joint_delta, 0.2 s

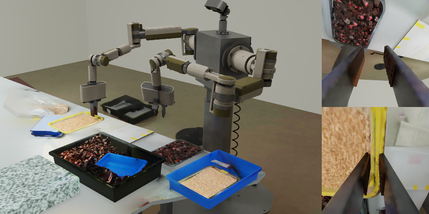R joints -4 77 -57 -93 -85 -74, 639 -222 141, 3 2 -100, -89 -45 -4, 12. L joints -6 57 -104 -114 76 -118, 378 115 231, -21 -35 -91, 76 -64 7, 30. Camera 940 1678 870, -32 -88 -34, -94 34 0

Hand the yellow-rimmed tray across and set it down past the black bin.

R477507517484519490488 L500500500500500500499
